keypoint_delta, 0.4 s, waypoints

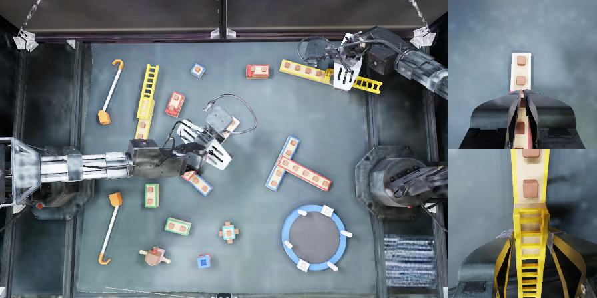R 313 822 301, 1 100 0, 28 0 96, 31. L -20 783 126, 37 83 41, 77 -3 -63, 0. Camera 853, -1 99 11, 100 1 0

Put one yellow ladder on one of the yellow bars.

R501511496511499522494500463 L486475554494511488457509509
